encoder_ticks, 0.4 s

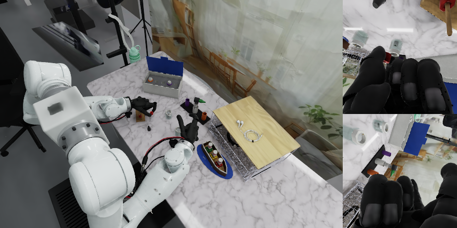R joints -109 -80 84 -114 -16 5 19, 408 -53 228, 25 95 21, -90 15 41, 57, tips -15 -110 196, 7 -171 202, 11 -119 114, 15 -111 103, 21 -115 96. L joints 122 -61 -76 -122 60 19 -7, 350 151 108, 25 -58 -77, 92 40 -1, 14, tips -21 143 198, -16 155 197, -11 118 119, -7 114 105, 2 117 92. Camera 42 -428 964, 37 47 -80, 79 -61 0
810,1137,3002,747,1862,2110,2268,57,-15,-110,196,7,-171,202,11,-119,114,15,-111,103,21,-115,96,3432,1358,1180,663,2726,2267,1974,14,-21,143,198,-16,155,197,-11,118,119,-7,114,105,2,117,92

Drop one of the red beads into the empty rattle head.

810,1137,3002,747,1862,2110,2268,60,-15,-110,196,8,-171,202,11,-119,114,15,-111,103,21,-115,96,3327,1308,1266,705,2776,2291,1926,0,-21,143,198,-16,155,197,-11,118,119,-7,114,105,2,117,92
